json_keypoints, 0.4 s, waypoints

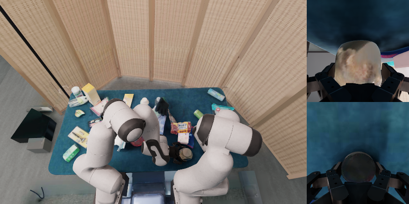R 259 -411 20, 0 0 -100, -99 -11 0, 60. L 210 -234 48, 6 -89 -45, 100 7 0, 85. Camera -112 -15 1210, 53 3 -84, 8 -100 2
{"right": {"points": [259.4, -410.1, 140.4, 299.0, -406.1, 20.3, 219.1, -415.1, 20.5]}, "left": {"points": [202.2, -126.6, 101.5, 262.3, -229.8, 47.7, 157.6, -237.3, 47.6]}}

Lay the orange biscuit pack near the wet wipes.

{"right": {"points": [259.5, -410.1, 136.9, 311.9, -404.6, 16.9, 207.5, -415.6, 16.8]}, "left": {"points": [201.2, -125.7, 99.1, 261.1, -228.6, 44.4, 156.3, -235.9, 44.4]}}
